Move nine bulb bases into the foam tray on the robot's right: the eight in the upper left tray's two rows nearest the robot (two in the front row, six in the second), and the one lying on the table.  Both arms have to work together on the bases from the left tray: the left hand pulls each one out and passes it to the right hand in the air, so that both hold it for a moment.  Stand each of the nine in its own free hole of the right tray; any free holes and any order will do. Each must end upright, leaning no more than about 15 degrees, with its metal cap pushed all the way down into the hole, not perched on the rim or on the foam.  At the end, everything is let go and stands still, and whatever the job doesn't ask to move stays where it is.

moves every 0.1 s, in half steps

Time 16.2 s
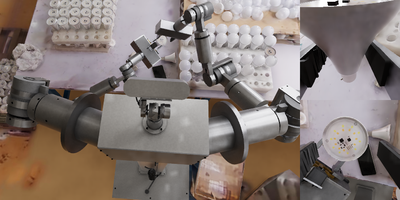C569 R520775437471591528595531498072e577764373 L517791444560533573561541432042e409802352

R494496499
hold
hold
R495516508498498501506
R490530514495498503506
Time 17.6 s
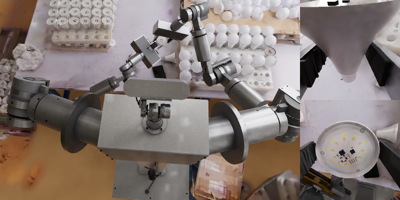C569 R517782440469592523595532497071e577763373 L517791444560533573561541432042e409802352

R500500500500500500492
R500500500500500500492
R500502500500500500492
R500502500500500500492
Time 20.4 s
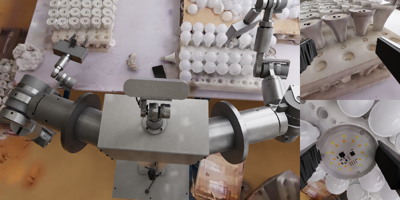C569 R617789444489599504586507551061e642770386 L400797454524530592595513471069e347803317

R631512491499484494500 L366512522495480492500
R631512491499482494500 L366512522497482492500
R633514490497482492500 L364512524497482492500
R622530492499486491500 L370512522495482492500e450472496
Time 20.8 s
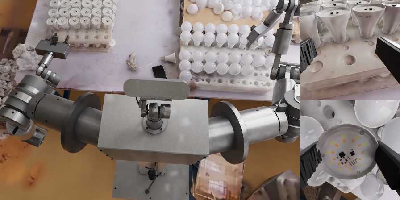C569 R649793442495600502577503564061e663769381 L367800460511532594599504487069e337798314

R606544493499490491500 L381510520496484490500
R571544493497496492500 L408508515499488494500
R537540496 L440506509499490498500
R515522498 L470502505
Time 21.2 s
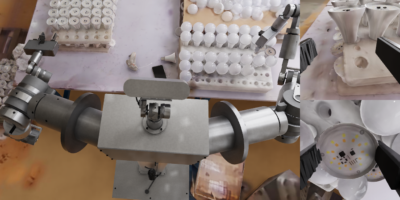C569 R662801441499600501575500566061e671771376 L351801463505533594600501495069e331794313

R503504498 L494500501e492494503
hold
hold
hold
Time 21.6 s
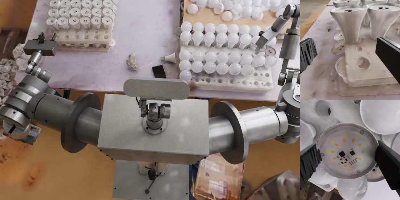C569 R662802441499600501575500566061e672772375 L350801463504533594600500495069e330794314

hold
R499516498 L503506517500500496486
R498530497 L507512531499500494486
R498534497 L511518552498500489500
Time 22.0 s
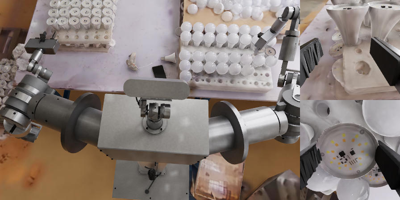C569 R662806440499600501575500566061e672773373 L351804468506533594600497495056e331794318

R499534498 L515526569500500486500
R502528499 L511520564502500492500
R502522499 L506518555
R499516498 L505512546
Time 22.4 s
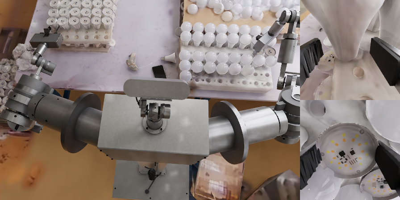C569 R662811440499600501575500566061e672775371 L353809481507533594599491495056e334796330

R499510498 L503510538
R500504500 L501504521
L500498504
hold
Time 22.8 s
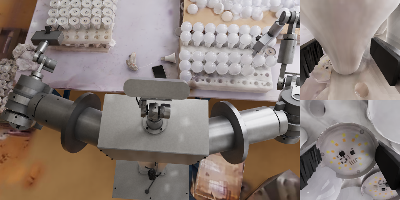C569 R662812440499600501575500566061e672776371 L353809484507532594599491495056e335796334

hold
hold
R500502500501500497514 L500500500499500498460
R500502500501500497512 L500500500499500498460
R500500500 L500500500500500500460
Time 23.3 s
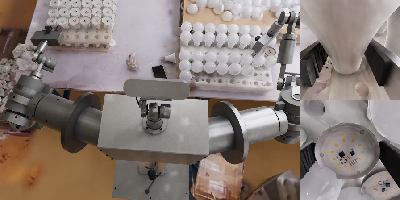C569 R662812440500600501575499566073e671776371 L353809484508533594599491495041e335796334

R500498500 L500498500500500500460
R497478499 L499480506500500500460
R496458500 L498464508
R475430501501502502500 L502456492
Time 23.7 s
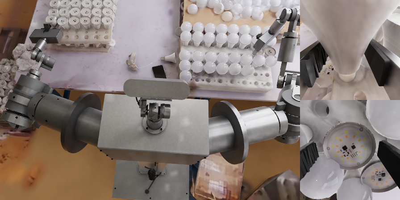C569 R661805440500600501575500566073e670774374 L353804485507533594599491495041e333795334

R453408501 L505452478
R411432501504514507500 L519466436
R375462500505526511500 L535480398
R366478496503524512500 L569492407501506502490
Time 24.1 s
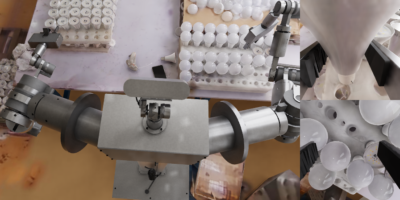C569 R640793440495600503584503555073e658772381 L360797470508532594599492494042e333796324

R363482496505522511500 L600496426501512506490
R362484494505522511500 L619496452504516510490
R360484495505522511500 L628496475504518510490
R362484494505522511500 L630494482504518510490
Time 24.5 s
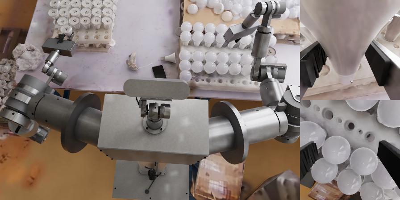C569 R610789439487599508592509539073e637774383 L386796460517531593598499482042e342801320

R362482494505522511500 L631494484505518511490
R362482494505522511500 L631496484505518511490
R362482494503522512500 L630494482505518511490
R364484493503522512500 L630492482505518511490
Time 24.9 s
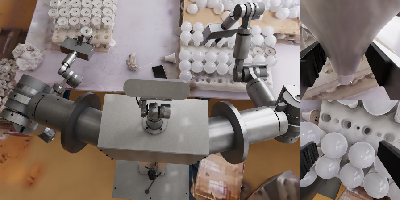C569 R581785438481597514596516522073e615774382 L414795457527530591595509469042e353805325

R362482494505522511500 L631492484506520510490
R361482492505522511500 L631494484506520510490
R361482492504522510500 L631494484505518511490
R365482492504522510500 L630492485504518510490
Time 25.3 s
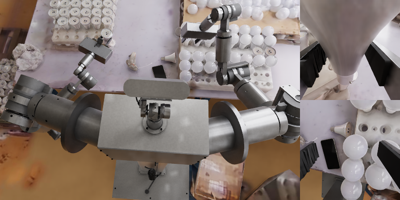C569 R551781437476595522597523504072e594771377 L443794453538529588588518456042e366807333

R364478493505522511500 L631492484504518510490
R371476498505512511500 L629492483505518511490
R376474502505502508500 L630492482506518510490
R409480502503500505500 L631492484506518510490
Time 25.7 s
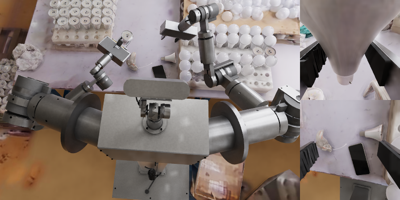C569 R525776437472592527595530497072e578765372 L472793449547530583579527445042e381808341

R443484500502500503500 L629492483505518511490
R472492501 L631492484505518511490
R494498499e510502508 L631492484505518511490
Re512504509 L624494484504518510490
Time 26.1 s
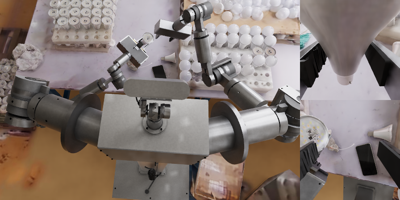C569 R519775437470591528595531498072e576763372 L497792446554532578569535437042e395805349

L615490485505516508490
L584492490504512507490
L555494494502508503490
L527498497
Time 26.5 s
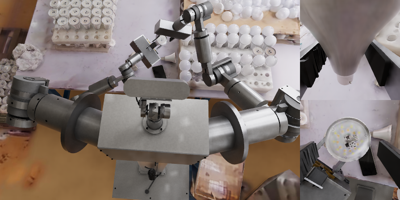C569 R519775437471591528595531498072e577763372 L516791444560533573561540432042e406802355

L506498499
hold
hold
R496516505500498504506
R492530510498496508506
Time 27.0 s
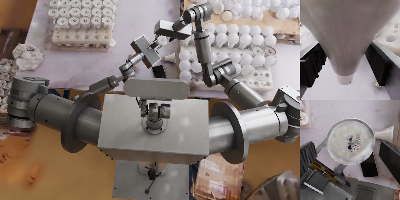C569 R518777438468591528594533499077e577764372 L517791444560533573561540432042e407801355

R495536510497496507500
R495536510497498507500
R496520505
R500504500
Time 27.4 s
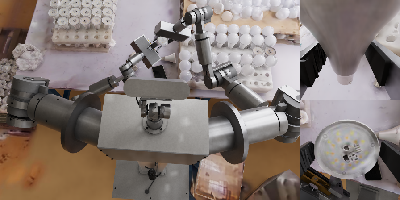C569 R517782440465590526593537499078e579767371 L517791444560533573561540432042e407801355

hold
hold
R500500500500500500495
R500502500500500500495
R500502500500500500492
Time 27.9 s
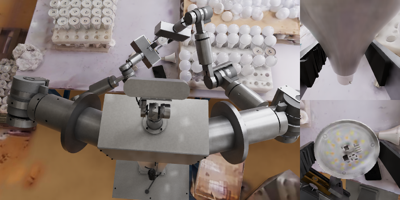C569 R517783440465590526593537499071e579767371 L517791444560533573561540432042e407801355

R500500500500500500492
R500500500500500500492
R500502500500500500492
R500502500500500500492
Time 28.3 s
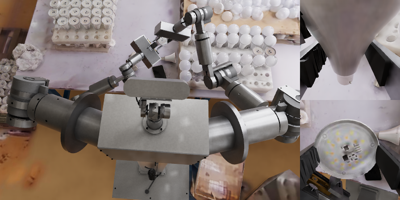C569 R517783440465590526593537499061e579767371 L517791444560533573561540432042e407801355

R500500500500498500492e509502506
R500500500500498500492e509500506
R501500502502500499506
hold
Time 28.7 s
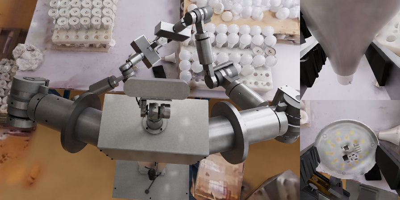C569 R517783440464590526593537499061e580768371 L517791444560533573561540432042e407801355

L499500498500500500528
L499500498500500500528
L486492485500500500520
L475486471
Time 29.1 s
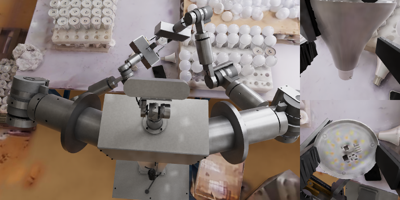C569 R517783440465590526593537500061e580767372 L515790441560533573561540432069e405802353

R522500505498496497500 L435488467499496498500
R544502510497492492500 L399488471498492497500
R583502524495486484500 L379500495496484493500
R616502531493478478500 L371512517496480490500
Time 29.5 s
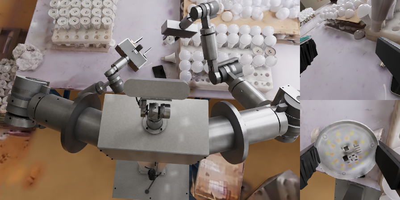C569 R531783443471594520596528508061e587766377 L493788438555531578568536437069e393806345

R632502531493478478500 L367516524495478489500
R641504525493478478500 L366518527494478490500
R641506514495476484500 L367518524495480492500
R639508508498478489500 L368516526496480490500
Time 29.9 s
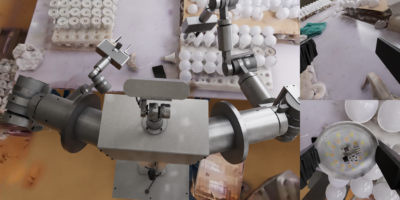C569 R561785447481598511595515525061e604765386 L463791444544530584580528448069e377808335

R642514501498478489500 L368518526496480490500
R642516494496478490500 L368518526495480489500
R641514492497478492500 L366518527494478490500
R640514493497478492500 L368516526495478492500
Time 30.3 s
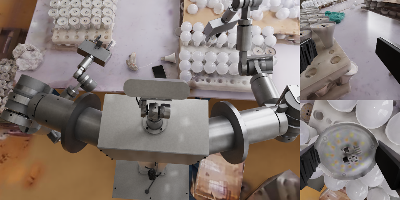C569 R591788445486599506590510543061e625768388 L434794450533530590590520461069e363807327

R644514493498478489500 L367514524496480490500
R641514492498478489500e591508491 L367516524495480489500
R638514492497478492500e589506487 L366516527496480490500
R640516490497476492500 L364516528496478490500
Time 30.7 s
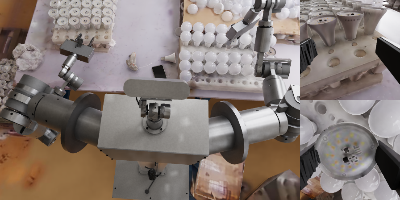C569 R622791443493600503580504559061e645770386 L405797456521530593596511475069e352804320

R633532490498482489500 L365516525494478490500
R624546491498486489500 L367514524494480490500e450480488
R581546494497492492500 L376512523496482490500
R545542496499500494500 L378512524497482492500
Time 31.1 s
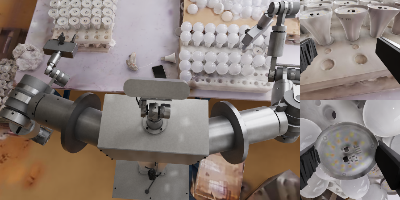C569 R643800442499600501575500566061e660772380 L377800461510532594599503489069e343801318

R517522497 L412510517499486494500
R503506498 L443506510497490495500
L470502505498494497500
L494498501
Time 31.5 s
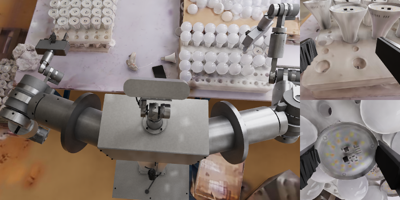C569 R644802441500600501575500566061e661773379 L367801463505533594600500495069e340800318

hold
hold
hold
R503516501503500498500 L503506517500500500486
R504532500506500494500 L506512532501500497486
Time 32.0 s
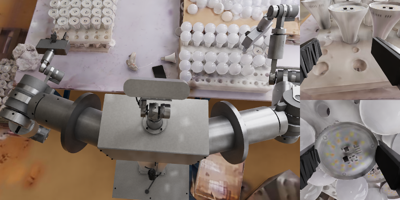C569 R644803442501600502575498566061e661774378 L367802464505533594600500495059e341800319

R503536498 L509518553500500496500
R500536500 L510524569499500494500
R500530500 L508520566
R499524498 L506516555
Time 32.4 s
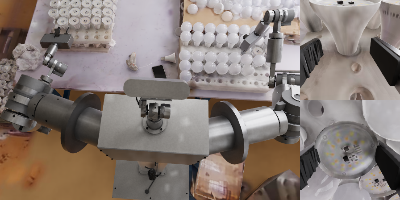C569 R645811442503600503575496566061e662778374 L369807479506533594600496495056e345802331

R499516498 L505512546
R500508500 L503510538
L501504521
L500500504
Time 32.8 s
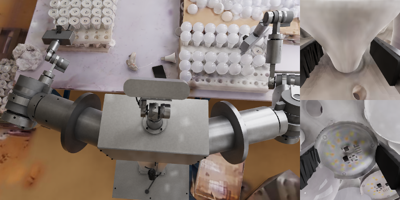C569 R645812442502600503575496566061e662779374 L369809485506533594600496495056e347802337

hold
hold
R499502498500500500514 L500500500500500500460
R499502498500500500512 L500500500500500500460
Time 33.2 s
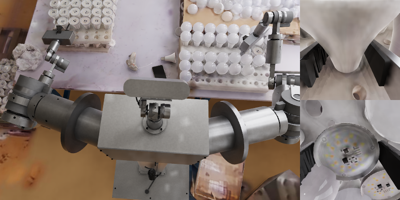C569 R645813441503600503575496566071e662779374 L369809485506533594600496495042e347802337

R500500500 L500498500500500500460
R500498500 L500498500500500500460
R498478501 L498480501500500500460
R497458499 L498460501
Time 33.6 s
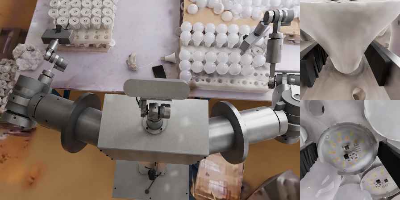C569 R645809441502600503575496566073e661777375 L369806485506534594600496495042e346801337

R479428501 L504452481
R459406502501502502500 L512452462
R416428501504516510500 L531468424
R377456496505528516500 L548480392
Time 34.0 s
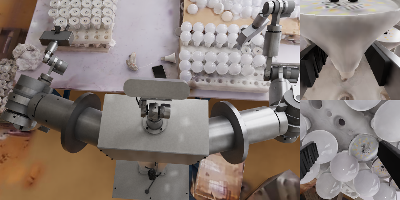C569 R631794441498600504581499559073e652773382 L374797472506533594600497495042e345802331

R366474494505528516500 L586494411502510503490
R366480494504526514500 L620498439504520510490
R364480493504524514500 L634498461503522512490
R364480493504526514500 L638496475505522511490
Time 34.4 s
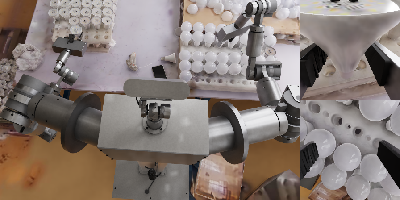C569 R602789440489599509592507540073e631774384 L400796460516531594598504482042e353805325

R365480492504526514500 L638494480505522511490
R364480490504526514500 L638494480506522513490
R363480491504526514500 L641492480506522513490
R363480491504524514500 L641494480505522511490
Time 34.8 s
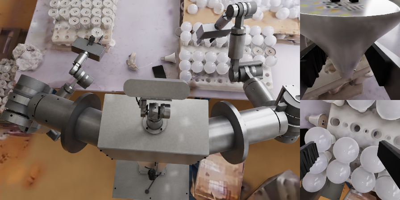C569 R573785438481597516597516520073e609773381 L430794456529530591593514466042e364807330

R364480490504524514500 L639494482505522511490
R363478489504524514500 L638494480505522511490
R367478491503526512500 L638492480505522511490
R364476493504526514500 L638492480505522511490
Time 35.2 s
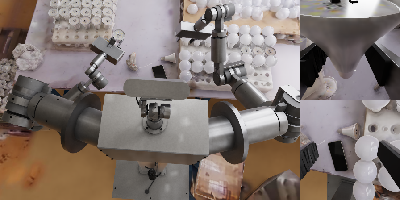C569 R547781437476595522597524502072e591771376 L457794452539530587585523453042e375808337

R373474497505514511500 L637492481506520510490
R377474499505502508500 L641494480506520513490
R414478502506500506500 L638492480506522513490
R444486502 L637492481505522511490
